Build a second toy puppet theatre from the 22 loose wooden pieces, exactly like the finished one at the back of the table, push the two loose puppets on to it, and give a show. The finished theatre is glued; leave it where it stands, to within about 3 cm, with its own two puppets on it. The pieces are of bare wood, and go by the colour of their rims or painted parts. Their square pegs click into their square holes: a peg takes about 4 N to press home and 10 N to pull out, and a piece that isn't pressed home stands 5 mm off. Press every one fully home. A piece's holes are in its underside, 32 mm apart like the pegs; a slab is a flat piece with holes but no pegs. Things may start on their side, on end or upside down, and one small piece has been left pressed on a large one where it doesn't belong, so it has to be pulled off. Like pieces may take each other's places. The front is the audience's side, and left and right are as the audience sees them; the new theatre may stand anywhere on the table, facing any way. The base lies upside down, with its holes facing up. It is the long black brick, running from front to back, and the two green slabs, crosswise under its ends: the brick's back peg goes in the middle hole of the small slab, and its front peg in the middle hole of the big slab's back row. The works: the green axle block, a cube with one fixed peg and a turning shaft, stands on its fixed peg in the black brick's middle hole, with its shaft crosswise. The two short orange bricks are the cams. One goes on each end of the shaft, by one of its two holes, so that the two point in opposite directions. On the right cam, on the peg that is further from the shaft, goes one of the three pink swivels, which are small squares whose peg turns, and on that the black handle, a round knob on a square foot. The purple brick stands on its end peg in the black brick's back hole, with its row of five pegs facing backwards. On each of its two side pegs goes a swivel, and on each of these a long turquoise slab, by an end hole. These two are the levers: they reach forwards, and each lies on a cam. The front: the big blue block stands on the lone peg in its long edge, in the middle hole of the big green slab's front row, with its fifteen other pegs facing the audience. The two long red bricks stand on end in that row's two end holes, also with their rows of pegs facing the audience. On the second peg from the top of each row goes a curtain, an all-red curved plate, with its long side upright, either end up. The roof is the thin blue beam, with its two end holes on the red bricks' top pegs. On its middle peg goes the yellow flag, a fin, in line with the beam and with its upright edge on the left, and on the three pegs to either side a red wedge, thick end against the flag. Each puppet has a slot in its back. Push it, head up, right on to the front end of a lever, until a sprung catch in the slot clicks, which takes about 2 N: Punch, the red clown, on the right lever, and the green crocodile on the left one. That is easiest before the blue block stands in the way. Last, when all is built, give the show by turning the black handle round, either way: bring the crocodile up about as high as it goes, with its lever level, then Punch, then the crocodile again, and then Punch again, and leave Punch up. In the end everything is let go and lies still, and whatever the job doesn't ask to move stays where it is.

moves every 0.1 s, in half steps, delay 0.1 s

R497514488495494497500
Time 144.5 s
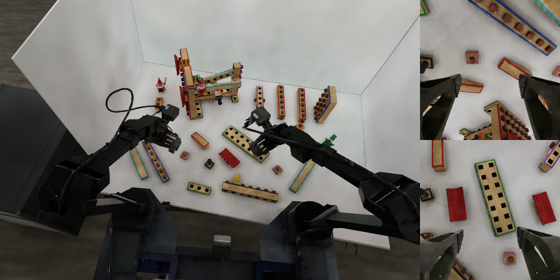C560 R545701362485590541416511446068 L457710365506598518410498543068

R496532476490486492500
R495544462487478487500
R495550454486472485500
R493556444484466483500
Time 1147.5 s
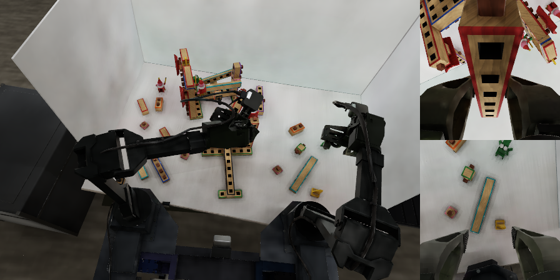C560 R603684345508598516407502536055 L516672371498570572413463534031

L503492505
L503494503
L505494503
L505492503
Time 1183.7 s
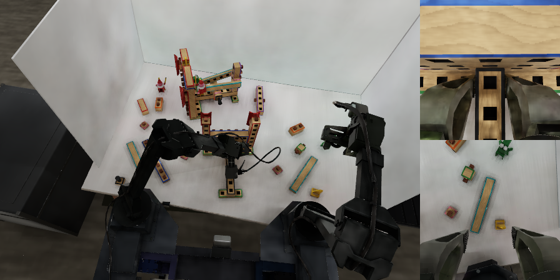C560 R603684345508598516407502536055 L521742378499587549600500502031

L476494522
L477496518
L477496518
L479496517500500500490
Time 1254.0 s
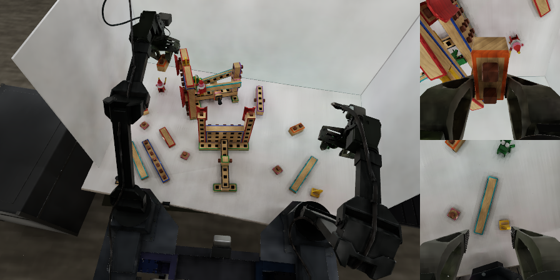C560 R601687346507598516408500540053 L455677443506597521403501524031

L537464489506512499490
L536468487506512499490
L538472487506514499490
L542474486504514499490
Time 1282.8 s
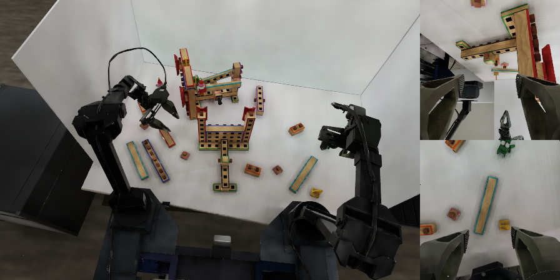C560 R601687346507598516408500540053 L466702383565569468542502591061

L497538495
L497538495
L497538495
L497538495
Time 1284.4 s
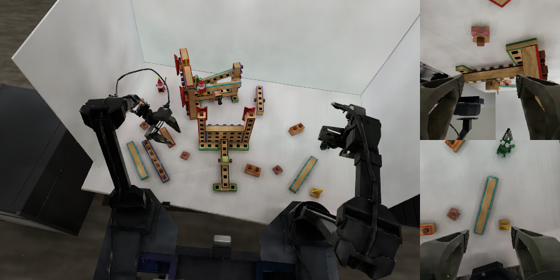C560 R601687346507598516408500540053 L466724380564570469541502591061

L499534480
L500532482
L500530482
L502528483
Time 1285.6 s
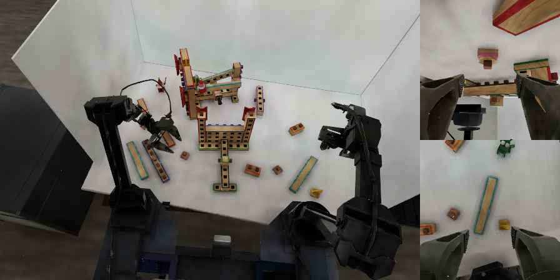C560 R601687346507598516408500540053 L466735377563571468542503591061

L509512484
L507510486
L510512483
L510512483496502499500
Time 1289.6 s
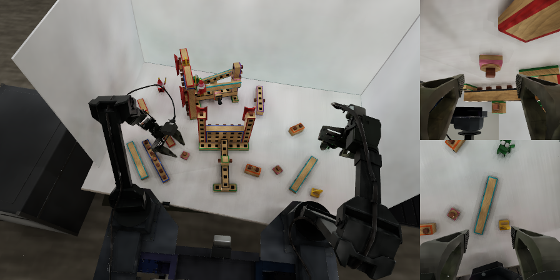C560 R601687346507598516408500540053 L469740374563571467543504590061

L511510487
L509510486
L510510489
L510510489
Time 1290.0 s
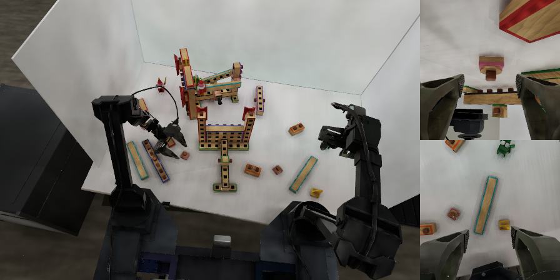C560 R601687346507598516408500540053 L471742373562571466543505590061

L510510489
L507510488
L507510488
L507510488
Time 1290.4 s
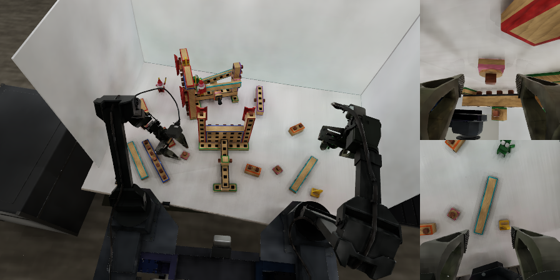C560 R601687346507598516408500540053 L473743372562571466542506590061

L508510490
L508510490
L507508488
L507508488
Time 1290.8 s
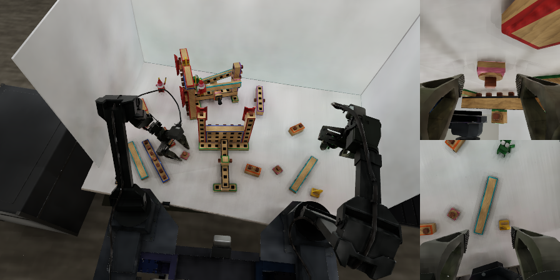C560 R601687346507598516408500540053 L474745372562571466542506590061

L507508488
L507508488
L507510488
L507506488
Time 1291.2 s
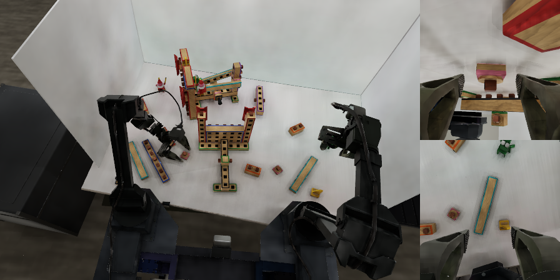C560 R601687346507598516408500540053 L475746371562571467542506590061

L504504489
L500502492
L500502492
L500502492
L500500492
L500500490
L501500494
L500500492
L502500491
L500502492
L501500494
L501500494
L503500493
L498500492
L501500494
L503502493
L501500494
L500500492
L499502494
L500500492
L501500494
L502500491
L501502494
L501500494
L501502494
L500500492498502499460
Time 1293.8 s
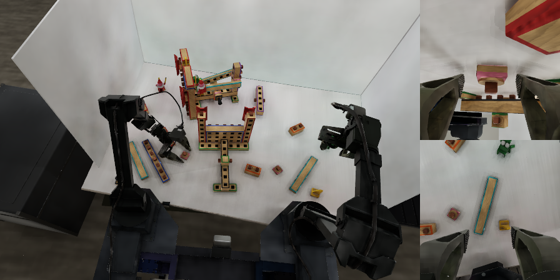C560 R601687346507598516408500540053 L476746371562571466542506590061

L501500494498502499460
L499500494498502499460
L501500494498500499470
L501500496498500499470
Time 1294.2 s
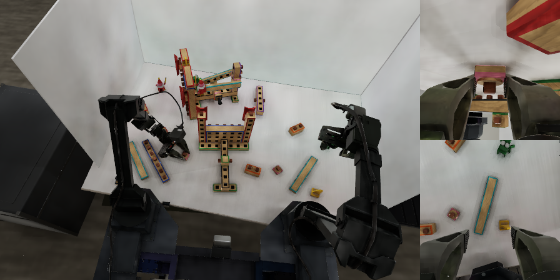C560 R602687346507598516408500540053 L476746371562571466543506590031

L501500496500502498470
L501502494
hold
L499500496
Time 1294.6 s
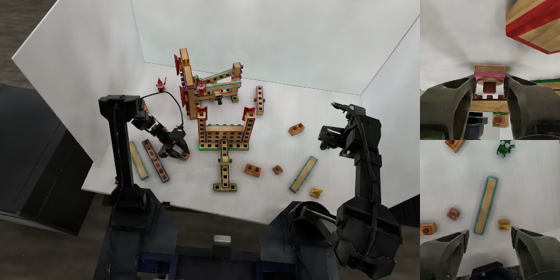C560 R602687346507598516408500540053 L476746371562571466543506590031

L501500494
L499502494
L499500496
L499500496
hold
L499500496
L501500496
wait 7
R491508504499502504508 L500490500
R481514508500504508508 L498480500
R476520512501506512500 L498472500
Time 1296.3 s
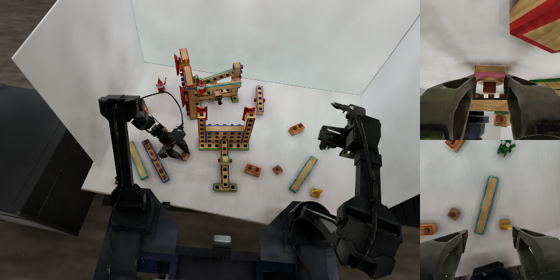C560 R601687346506599516409499540059 L476746370562570465544506590031

R476518510500504510500 L499468504
R475520506498504511500 L500466508504500501490
R475522506498506511500 L500464510
R475522506499506513500 L501462512506500501490
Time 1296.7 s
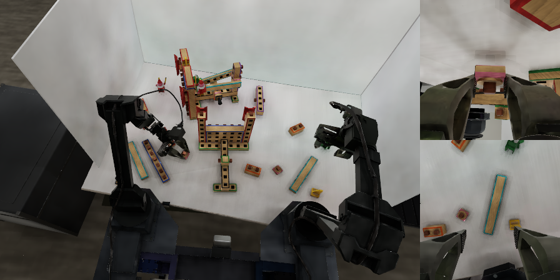C560 R598690348500599517410493544061 L476742370562570464544507589031

R475522506499508513500 L501460514506500501490
R474522504498508511500 L499460515506500501490
R474522504498508511500 L502460516506500499490
R474520504498506511500 L500460518508500498490
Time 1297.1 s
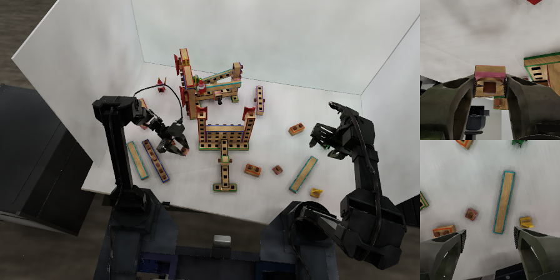C560 R594693350494598517414487549061 L476736371562571465545505589031

R476518502498506511500 L501460522510500500490
R478518501498506511500 L502460524510502500490
R478518501498506509500 L500460527510502500490
R478518501498506509500 L501460529512500499490
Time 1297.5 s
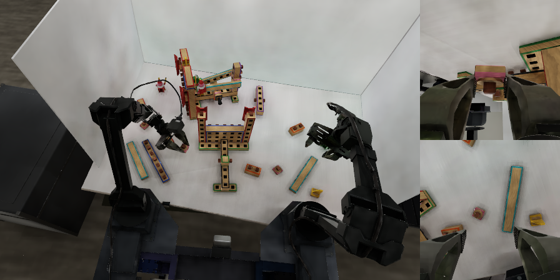C560 R591695351489598517417482553061 L476731373562571467546502589031

R476516502498506509500 L501460529512500499490
R476516504498506511500 L501458531512500499490
R480514503498506509500 L502460528510500498490
R482516500498506509500 L501458529512500499490
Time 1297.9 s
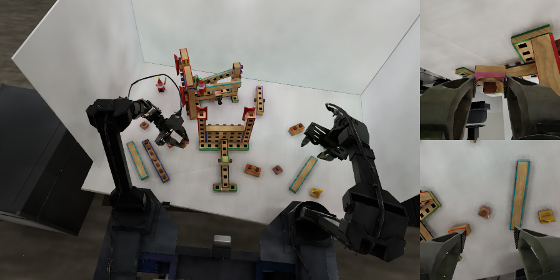C560 R588697352485597517421478557061 L476726375562572469547498588031

R480516501498506509500 L500458525512502499490
R479516499498508509500 L500456525512502499490
R477514499498508509500 L500456525512502499490
R477516499498506509500 L500454525512500499490
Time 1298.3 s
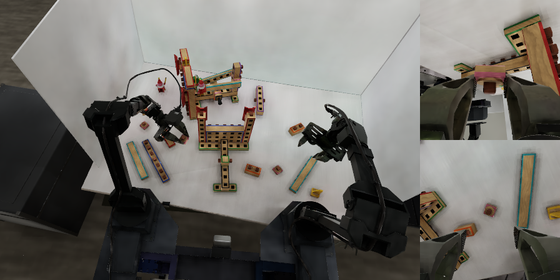C560 R586699352481597518425474561061 L476720377562573470549494587031

R477516499496506509500 L500456525512500499490
R477516499496506509500 L498456525512500499490
R482512500497506507500 L499460523510500500490
R481514498497506507500 L499460521510500500490
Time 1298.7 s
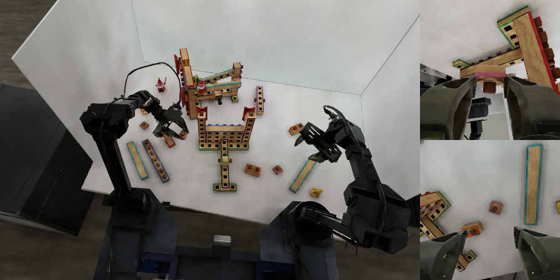C560 R583701353477596518429471565061 L476715379562574472551490586031

R481514496496506507500 L500458518511500502490
R479514497496508509500 L501454520513500501490
R481514498496508509500 L501452522513500501490
R479514499498508509500 L502454518510500500490
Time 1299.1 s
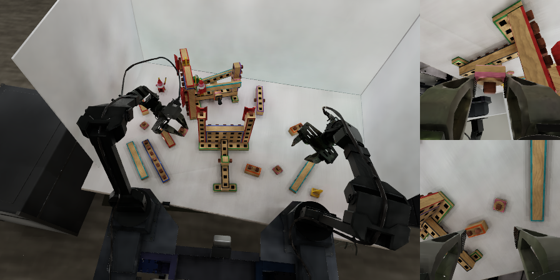C560 R580703354474595517434469569061 L476710380561575474552487585031

R481514498497508507500 L503452520512500499490
R479514497496506507500 L502452518512500499490
R481512496496506507500 L504458518510502500490
R483512496496506507500 L506458515508500500490
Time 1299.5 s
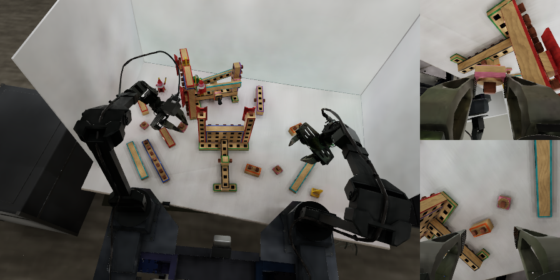C560 R578704354471594518439468573061 L476704381561576476553484583031

R482514494496506507500 L511456512508500500490
R480516492496506507500 L513452513511500502490
R480514494496508507500 L515452511509500502490
R480516492496508507500 L512454509509500502490
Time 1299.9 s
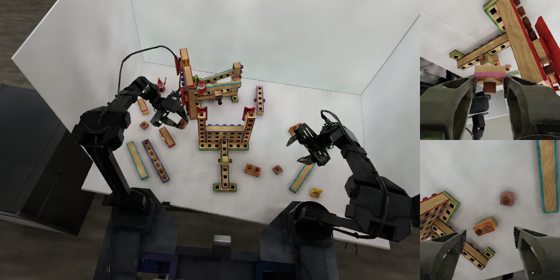C560 R576706355468593518445466576061 L477699381560577477554483583031

R482516494496508507500 L513454511508500500490
R480516492494508508500 L513454511508500500490
R485512495496506507500 L513458511508500500490
R484512491495506505500 L520468508504498501490
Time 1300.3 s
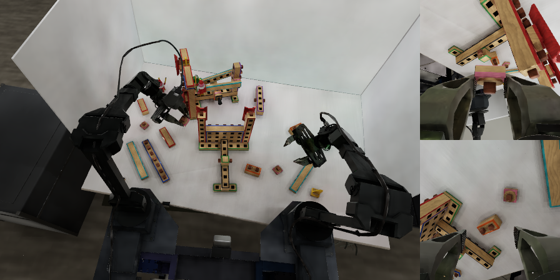C560 R574708355465592518451466580061 L478693381559578478555482582031

R484512493495508505500 L528474506502496501490
R482514492494508508500 L536478504500496502490
R482512494494508508500 L538480504499496502490
R484514493496508507500 L538478505500494502490
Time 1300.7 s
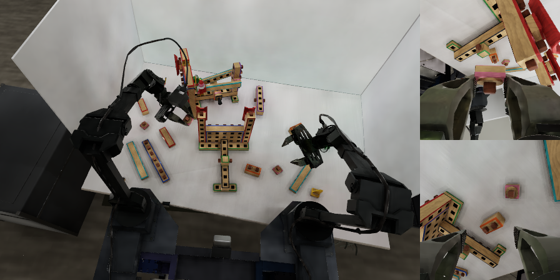C560 R572709355463591518457466583061 L483691380558578477554485583031

R482514494496508507500 L536480504498494500490
R482514492494508508500 L536476506500496500490
R484512491495506505500 L529480508
R486510491495504503500 L530488503500496500490
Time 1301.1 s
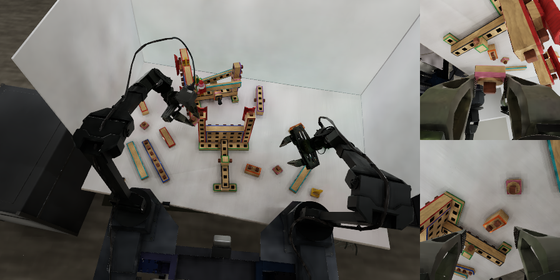C560 R570711355460590518463466586061 L488690378557579475553489584031

R486512491495506505500 L530496503496494501490
R483512490493506506500 L535500502494494501490
R484512491493508506500 L537502502494494501490
R486512491495508505500 L538504504494494501490
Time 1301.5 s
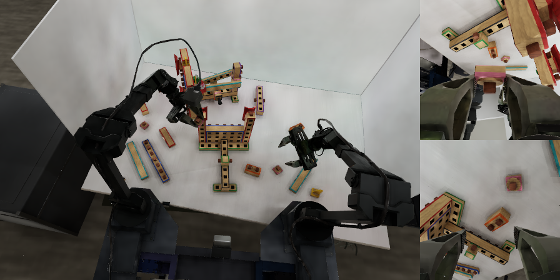C560 R568712355459589518468467589061 L492691377556578473551493586031

R486512491495508505500 L535502502494494501490
R486512491493508506500 L538504504494494501490
R483514490493508506500 L538502504496494499490
R483512490493506506500 L535504500496494501490
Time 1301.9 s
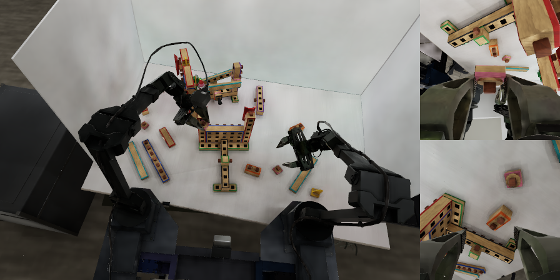C560 R567714355457588518475469591061 L497693375555578470549499587031

R485514487493506506500 L533504501496494501490
R485512489493508506500 L534504498494494501490
R487512489493508504500 L534506498494494501490
R485512489493508504500 L536506498494494501490
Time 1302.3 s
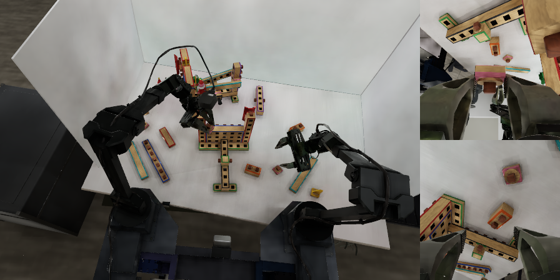C560 R565715355455588518481471594061 L502695373554578467547505588031

R485512489493508506500 L536506498494494501490
R487514487493508506500 L536504498494494501490
R487512489495506505500 L533502502496494501490
R487510489495506503500 L535502500496494501490
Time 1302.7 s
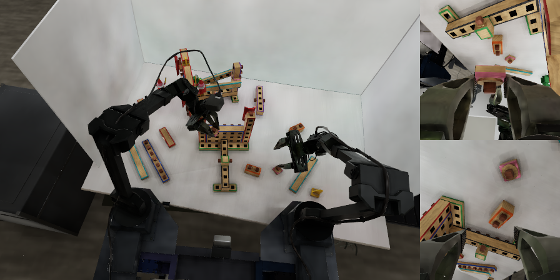C560 R564717355454587518487473595061 L507698371552577464545511589031

R487512487493508504500 L533506499497494503490
R486514485491508504500 L534508496497494503490
R487512487493508504500 L534506498496494501490
R487512487493508504500 L536506496496494501490
